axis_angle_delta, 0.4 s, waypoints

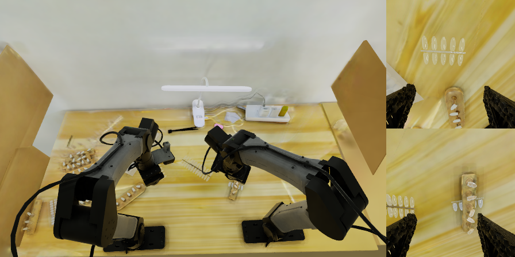R 190 -105 67, 9 -7 -99, -48 -87 2, 76. L 209 184 57, -3 1 -100, -88 -48 2, 83. Camera -104 35 828, 54 -2 -84, -5 -100 -1

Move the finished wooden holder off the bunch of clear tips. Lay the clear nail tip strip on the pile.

right position: -2.3 -2.2 -0.4; rotation: 0.39 0.72 0.57 7.3; gripper: 7.6
left position: 1.9 -1.6 -0.8; rotation: -0.42 -0.90 0.15 0.8; gripper: 8.4
